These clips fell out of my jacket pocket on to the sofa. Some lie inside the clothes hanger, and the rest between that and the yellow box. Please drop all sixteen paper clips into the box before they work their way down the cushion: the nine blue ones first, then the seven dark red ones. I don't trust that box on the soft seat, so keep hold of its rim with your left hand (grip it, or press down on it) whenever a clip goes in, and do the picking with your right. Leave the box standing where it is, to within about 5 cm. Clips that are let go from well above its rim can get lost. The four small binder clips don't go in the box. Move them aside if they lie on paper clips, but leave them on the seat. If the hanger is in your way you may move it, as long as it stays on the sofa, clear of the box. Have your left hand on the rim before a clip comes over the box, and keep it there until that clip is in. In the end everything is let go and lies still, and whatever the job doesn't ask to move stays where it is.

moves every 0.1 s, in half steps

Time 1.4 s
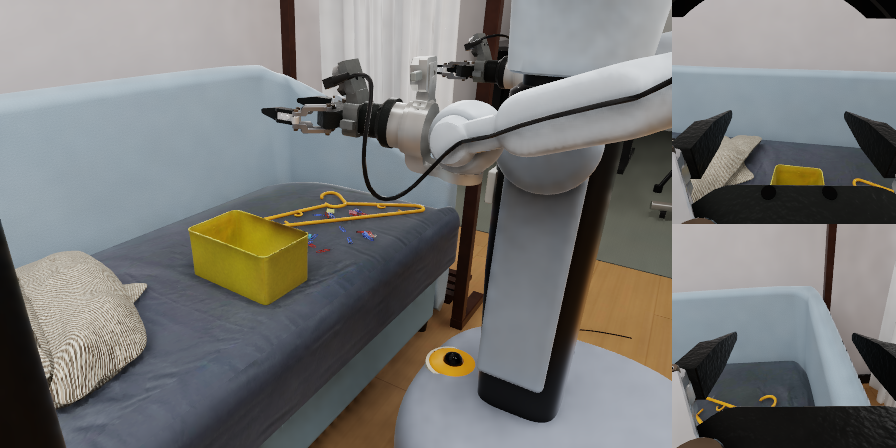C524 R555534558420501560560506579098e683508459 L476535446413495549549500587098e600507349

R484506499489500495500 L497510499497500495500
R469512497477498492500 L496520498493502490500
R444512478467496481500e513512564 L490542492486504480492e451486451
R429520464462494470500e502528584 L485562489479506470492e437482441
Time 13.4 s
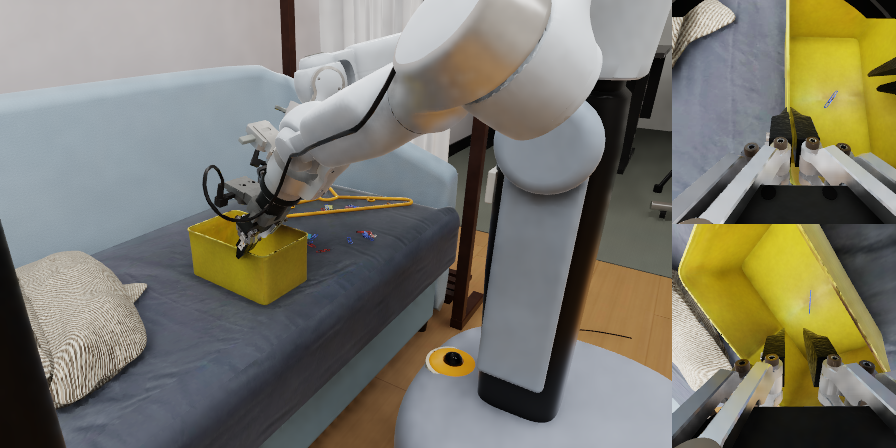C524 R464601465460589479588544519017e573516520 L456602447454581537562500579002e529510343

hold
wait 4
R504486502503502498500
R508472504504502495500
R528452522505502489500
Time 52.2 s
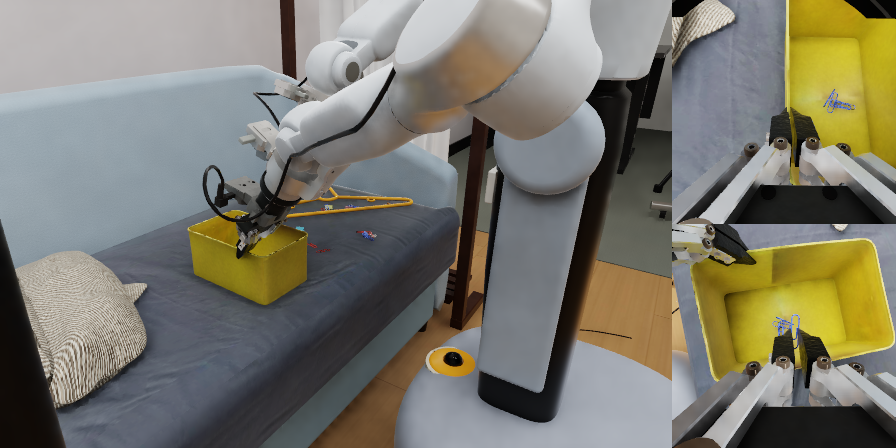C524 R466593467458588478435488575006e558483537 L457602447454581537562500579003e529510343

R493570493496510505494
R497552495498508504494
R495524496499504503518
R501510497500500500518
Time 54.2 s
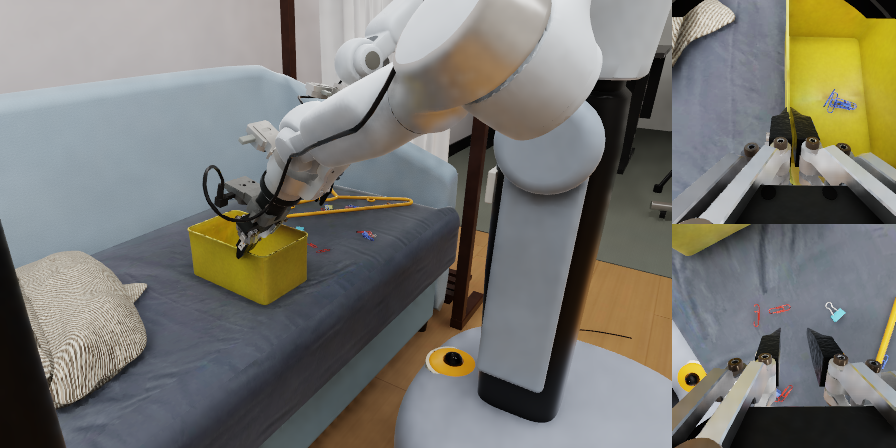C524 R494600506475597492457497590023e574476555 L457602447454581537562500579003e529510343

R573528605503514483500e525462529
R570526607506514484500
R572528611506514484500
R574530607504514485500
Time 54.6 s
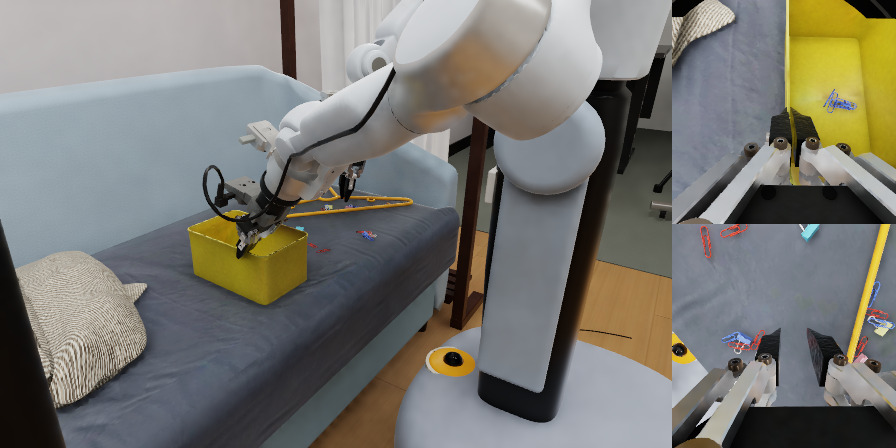C524 R507605524485599495465499594023e579472560 L457602447454581537562500579003e529510343

R574530610504514485500e519476516
R574530610505514482500e510474510
R562524600507512485500
R557522589505512487500
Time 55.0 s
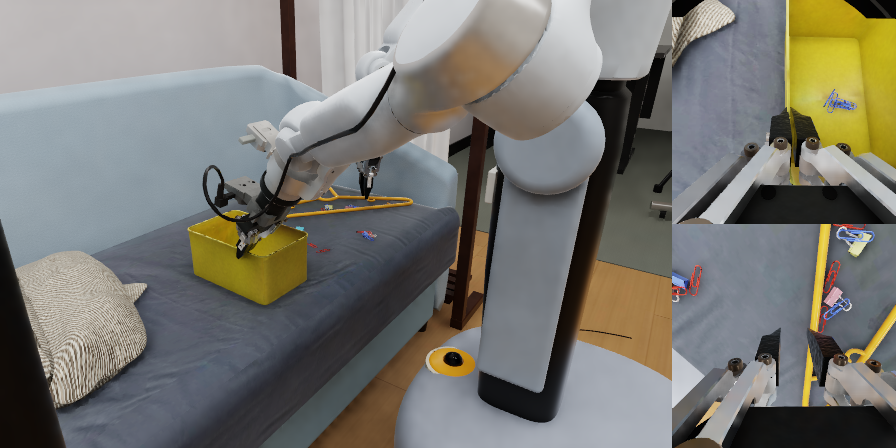C524 R522612546497600499474500597023e583468562 L457602447454581537562500579003e529510343

R544516560502508492500
R527512542501504494500e485480496
R514506517e478480493
R502500513
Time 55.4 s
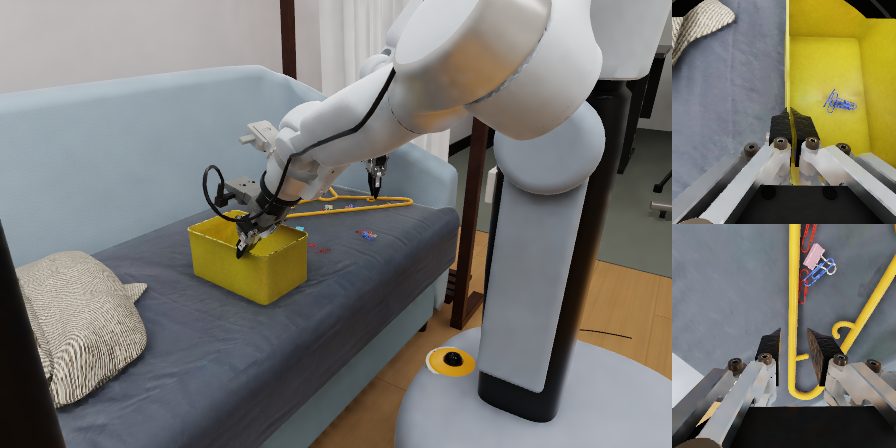C524 R527614553501600500477500597023e582466562 L457602447454581537562500579003e529510343

R497498502
hold
hold
R499510498
R501520497
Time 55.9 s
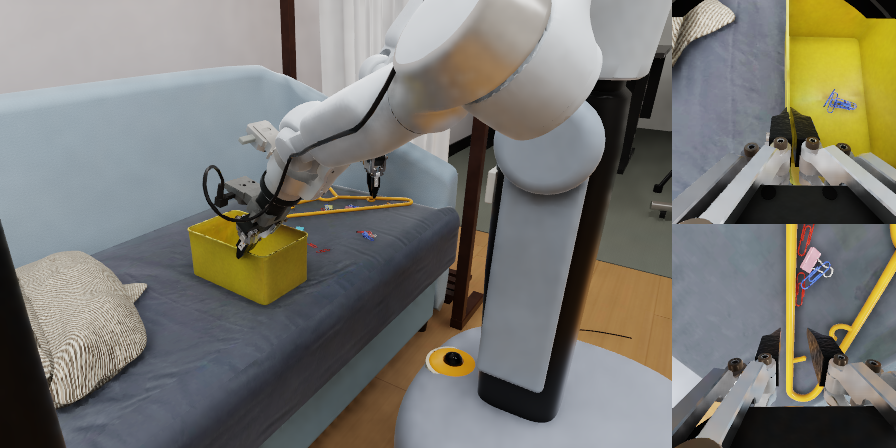C524 R527615553500600500477500597023e581466562 L457602447454581537562500579003e529510343

R503528498
R505530497e465502481
R502528499e460496477
R503522505
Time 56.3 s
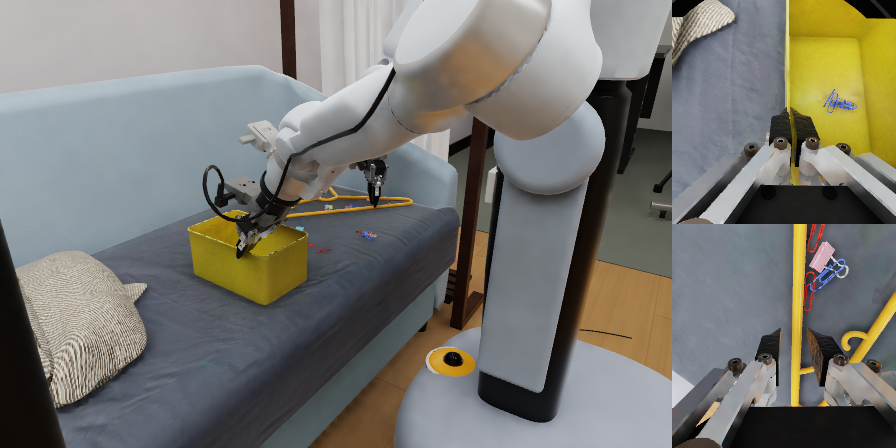C524 R527620552500600499477501597023e576468559 L457602447454581537562500579003e529510343

R500516507
R503516501
R502512499500498500482e478496486
R502506499501498502482e475488485
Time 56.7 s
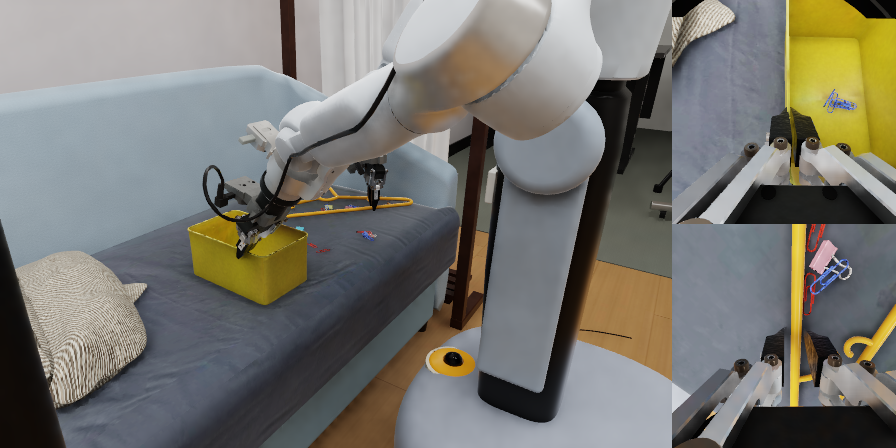C524 R527623552500600499477501597013e574469557 L457602447454581537562500579003e529510343

R502500503503498501489
hold
R502498496
R502498492
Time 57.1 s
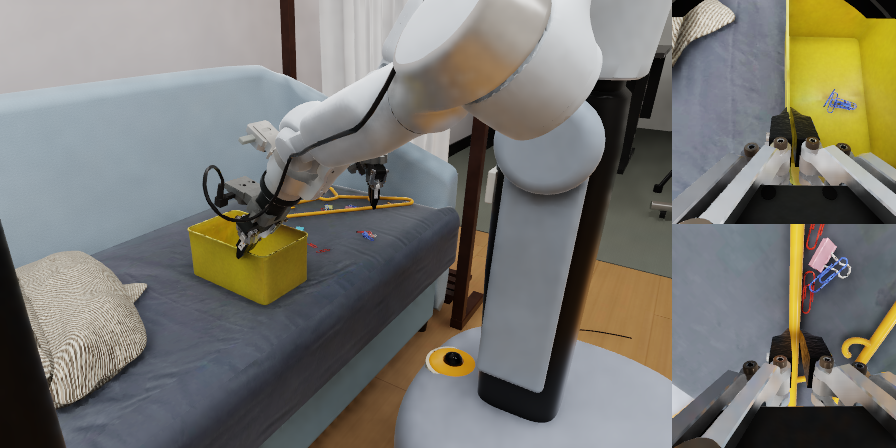C524 R528622552500600500476500597009e572467556 L457602447454581537562500579003e529510343

R503498483e484490491
R504500478e483490490
R505500482
R505500487
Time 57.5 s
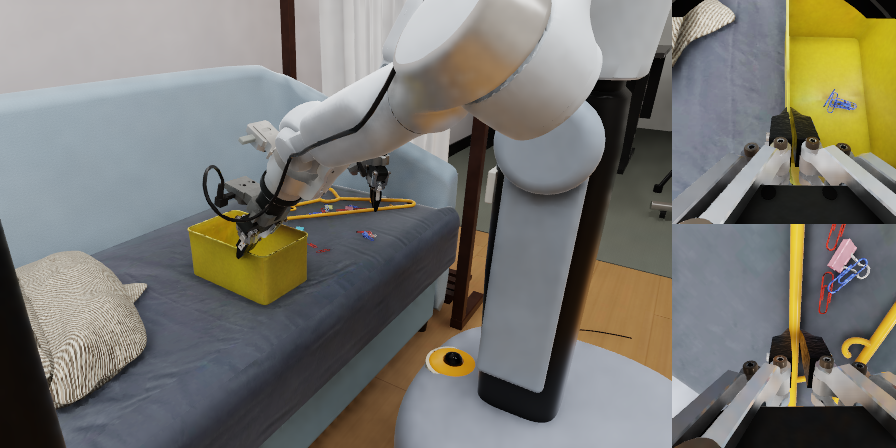C524 R528622549500600500476500597009e570466555 L457602447454581537562500579003e529510343

R503500493500500500509
R501500497500500500509
R500500500500500500507
hold
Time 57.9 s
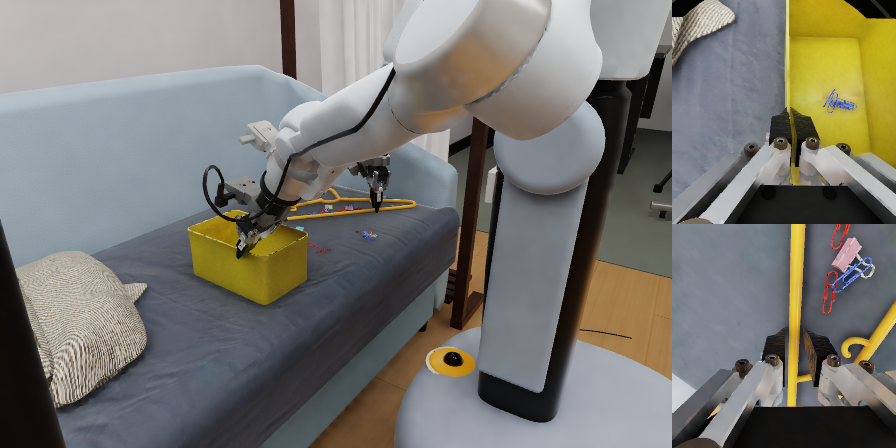C524 R529622548500600500476500597017e570466555 L457602447454581537562500579003e529510343

R500488500e493484497
R500476500501502502500e497472502
R478458500499504506500
R462446497497506507500
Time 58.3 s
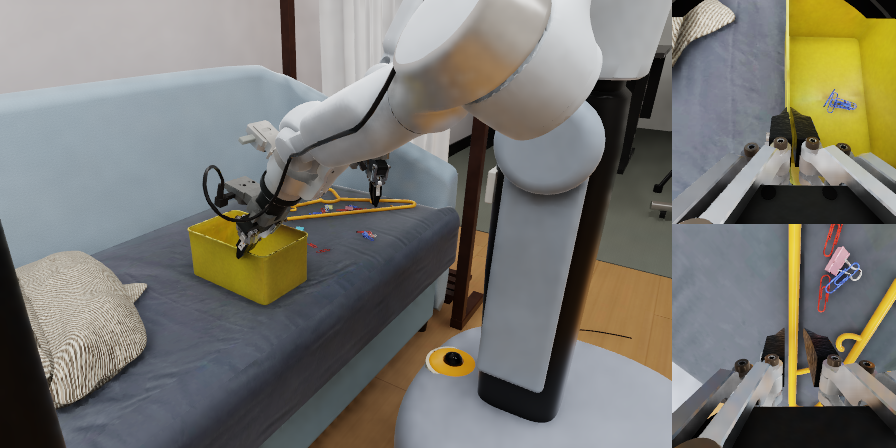C524 R528618548499600500478500598017e570462555 L457602447454581537562500579003e529510343

R438464499498506508500
R426488495498504508500
R432504494499502506500
R432506494499504506500
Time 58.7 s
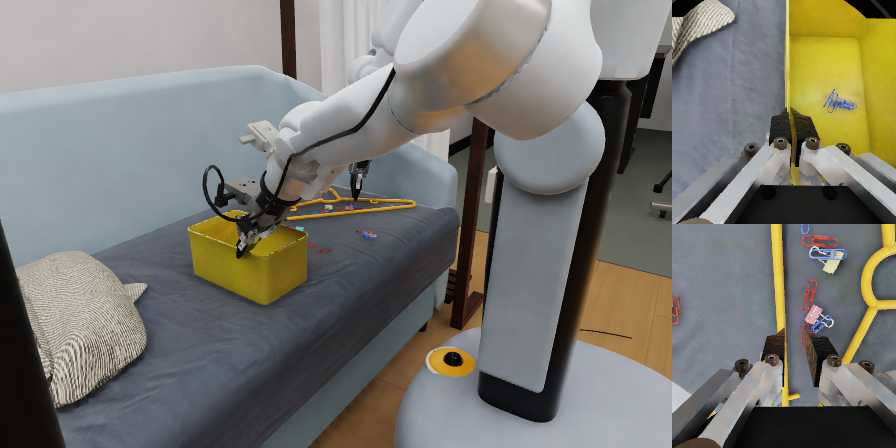C524 R513614548493600499481499598017e567462553 L457602447454581537562500579003e529510343

R428506494499504506500
R431504495499504506500
R461504496
R469504494499502503500
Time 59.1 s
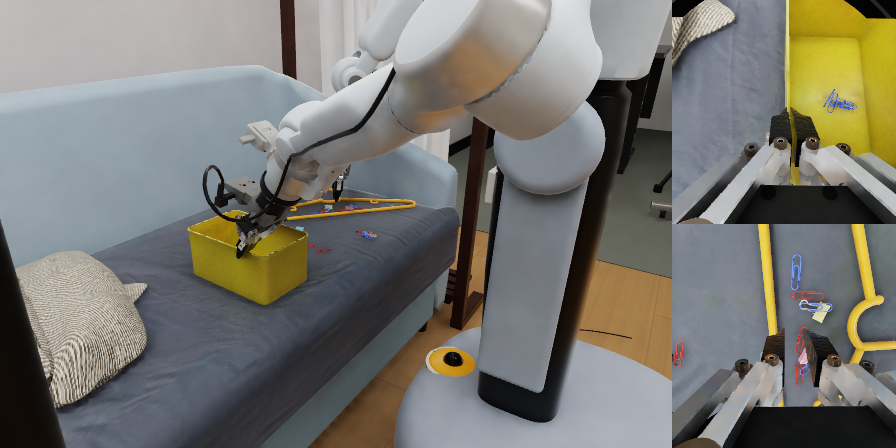C524 R502615547490599499484499599017e563465549 L457602447454581537562500579003e529510343

R468504496
R462502495498502504500
R468502496
R476504497
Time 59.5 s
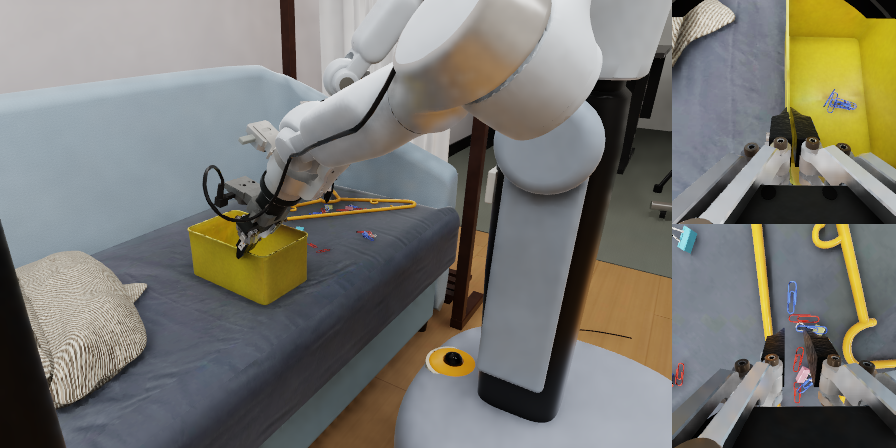C524 R496615547488599499485499599017e561468547 L457602447454581537562500579003e529510343

R479504495498502501500
R489502498e503512501
R492502496
R489502498
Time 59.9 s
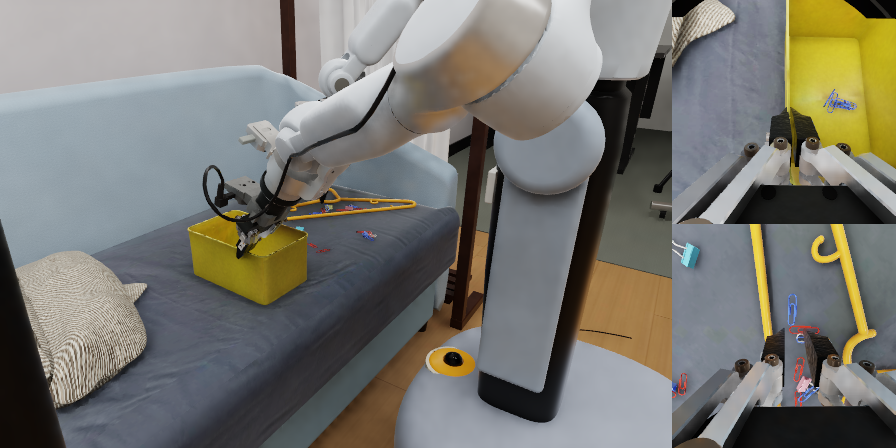C524 R493615547487599498485500599017e561470546 L457602447454581537562500579003e529510343

R486502497499502503500
R485502496
R493502497
R496502498
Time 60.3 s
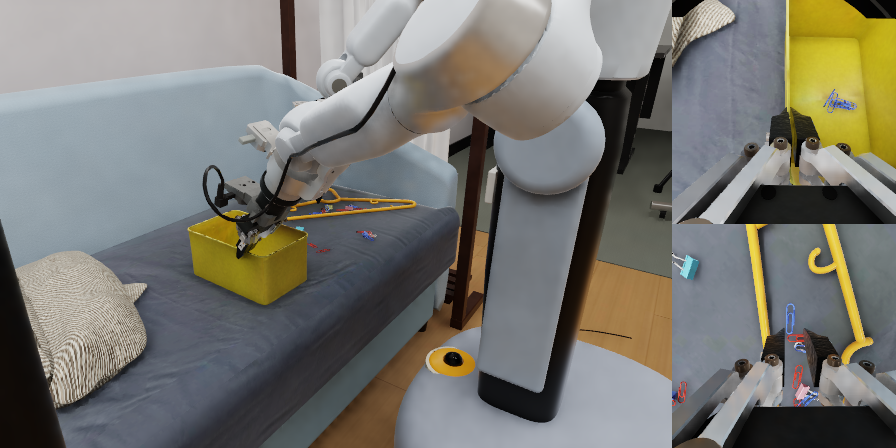C524 R491615547486599499486499599017e560471545 L457602447454581537562500579003e529510343

hold
hold
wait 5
R496518498
R489534495
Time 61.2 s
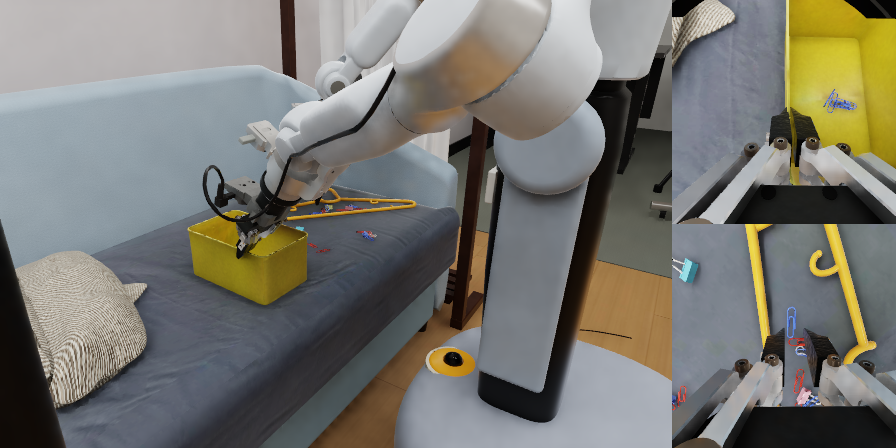C524 R490617546486599498486500599017e560473544 L457602447454581537562500579003e529510343

R494534495
R500526500
R502518506
R501514504
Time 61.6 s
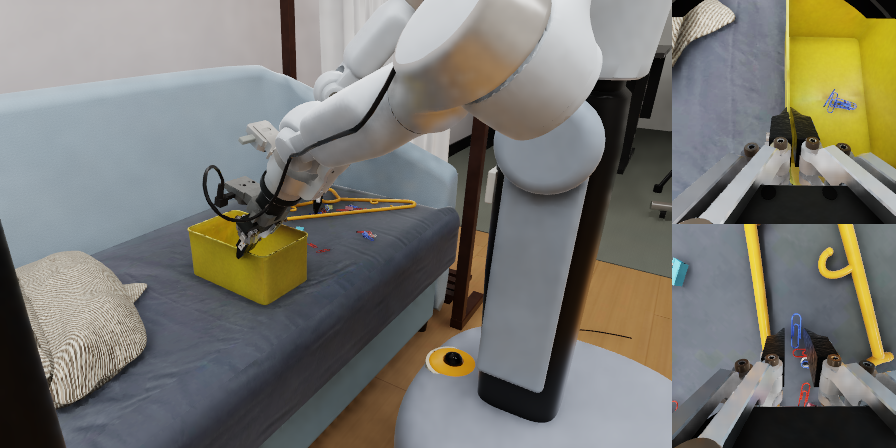C524 R490622545486599498487500599017e559478541 L457602447454581537562500579003e529510343

R499510503
R499508503
R501504504502500499483
R504504502502500499483
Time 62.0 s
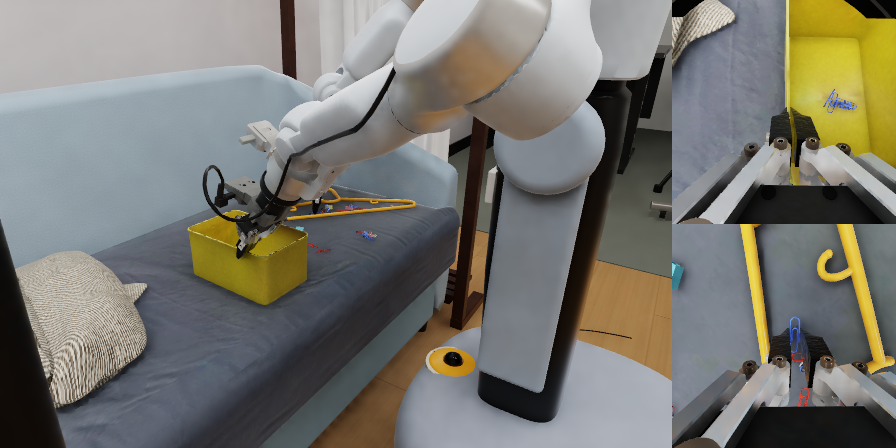C524 R489623546486599498487500599008e559479540 L457602447454581537562500579003e529510343

R504504502500500500490e508508504
R504502502500500500494e509508506
R503494501500500500494
R503488501502500499495
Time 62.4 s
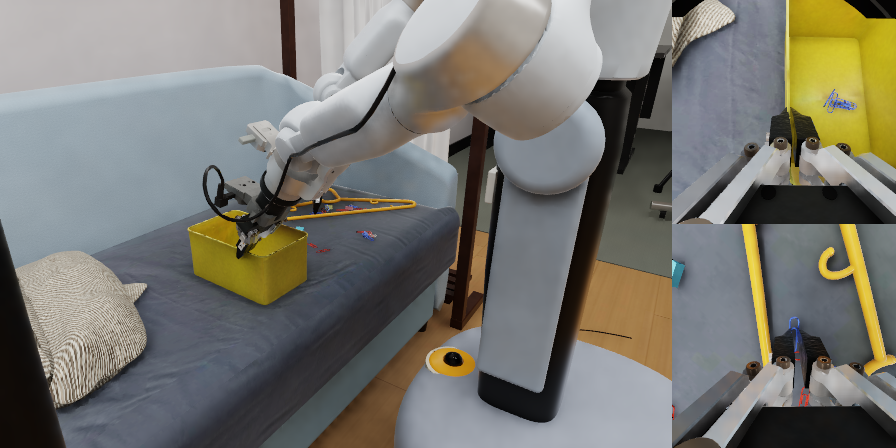C524 R490623545487599498486500599006e559479541 L457602447454581537562500579003e529510343

R501470502
R498452504
R493456505
R494468502
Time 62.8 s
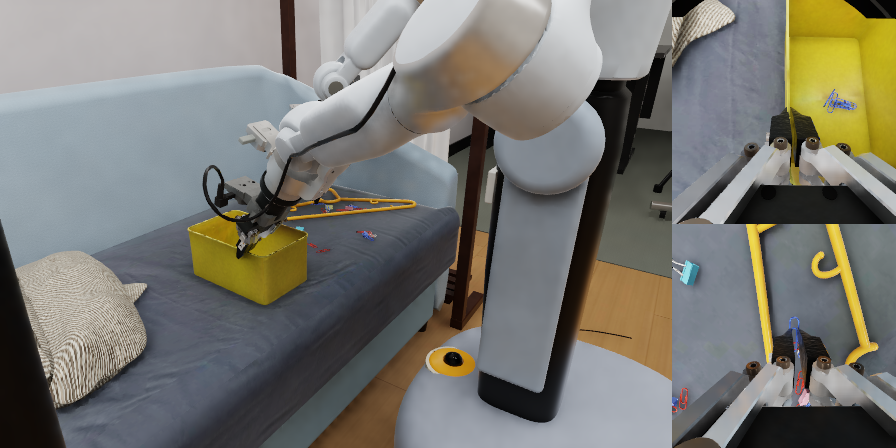C524 R490617546487599499487500599006e560473544 L457602447454581537562500579003e529510343

R496484501
R496492501
R496494501
R496494501
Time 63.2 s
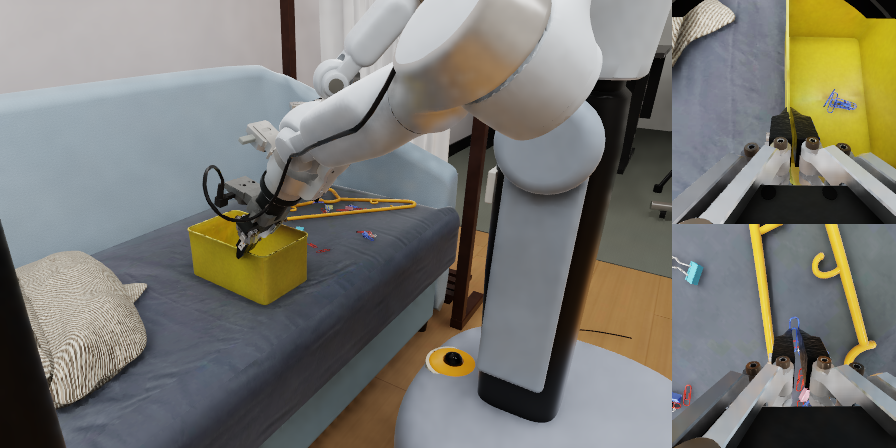C524 R490615545487599498487500599006e560472545 L457602447454581537562500579003e529510343

R496496501
R497498502
hold
hold
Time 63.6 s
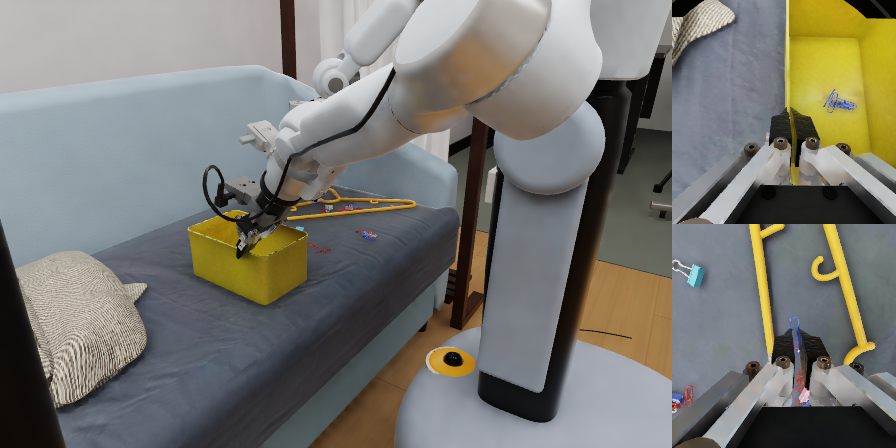C524 R490615546487599498487500599006e560472545 L457602447454581537562500579003e529510343

hold
R496494488498504501494
R493490476494508502494
R481476438488516504494
R472466415486524505494
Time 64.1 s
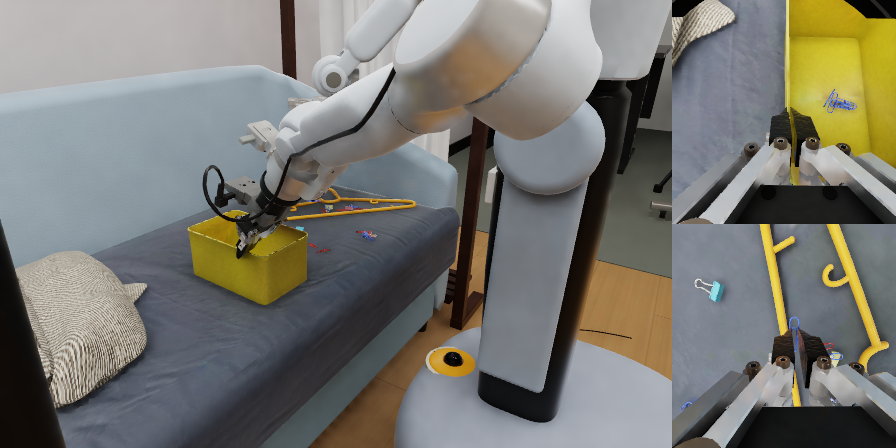C524 R487612539485599496496504600006e561471546 L457602447454581537562500579003e529510343

R465456386481528508494
R465452376480532509494
R463450373480534509494
R461450371479532508494e513520505
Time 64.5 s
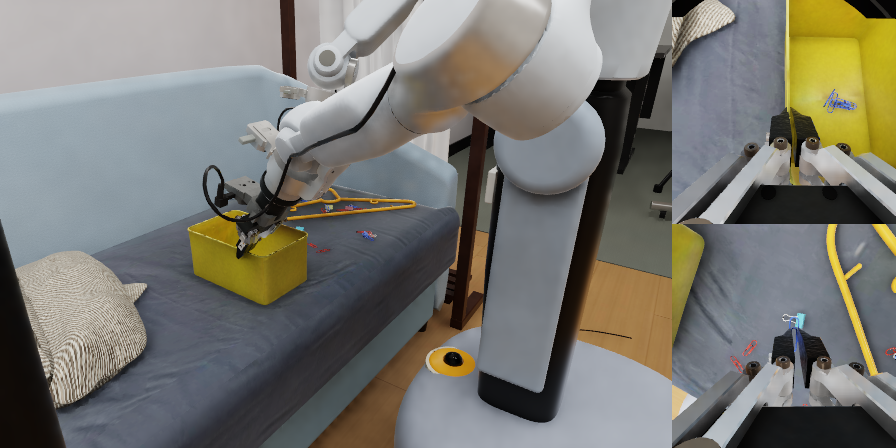C524 R480602516477597488520517597006e562470547 L457602447454581537562500579003e529510343

R461450371479532508494e514534503
R465454369477534509494
R467458365477534509494
R469462364477536509494
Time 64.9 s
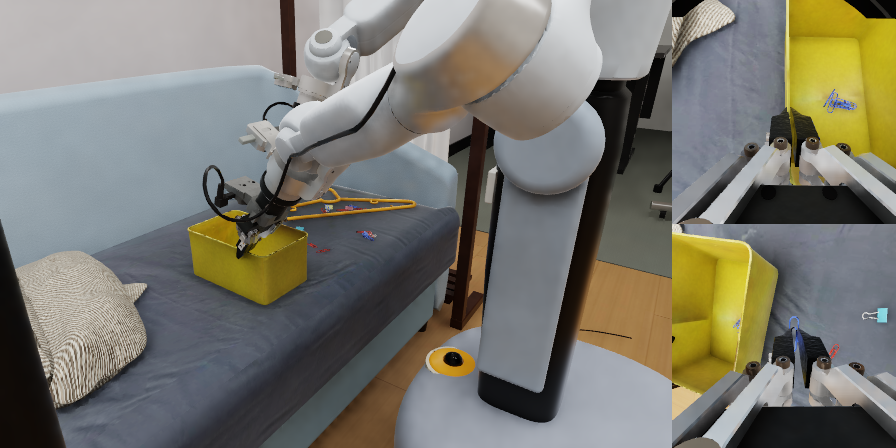C524 R472593492467593482543532584006e563477545 L457602447454581537562500579003e529510343

R471474360477534509494e507582468
R475488359479530508494e509598453
R481520382477530506494
R482542408480528506494
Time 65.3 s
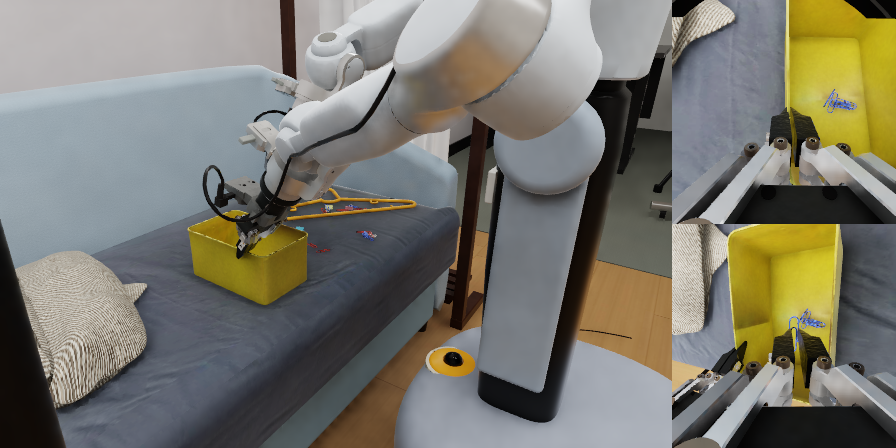C524 R466591471458588479556544570006e564491539 L457602447454581537562500579003e529510343

R488548455488520504494
R494542477493512500494e516554467
R494522495496506501525e516538481
R503512493497504499525
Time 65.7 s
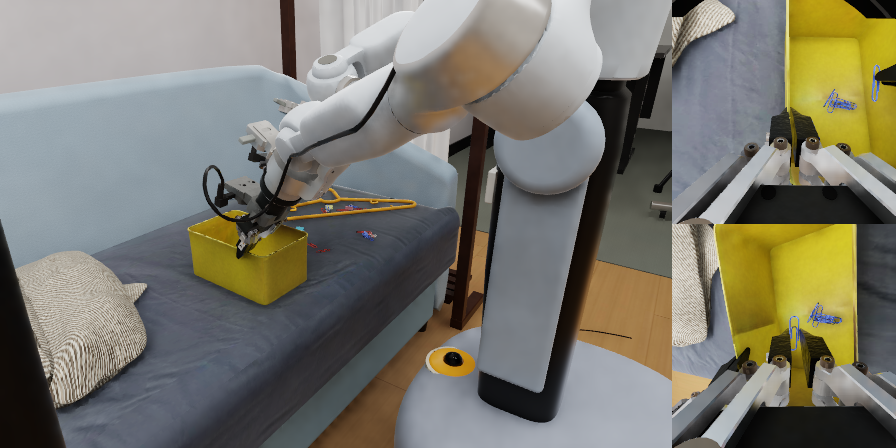C524 R464599465454586478562549561017e566501532 L457602447454581537562500579003e529510343

R501502497500502500520
R499500498500500500506
R499500496
hold
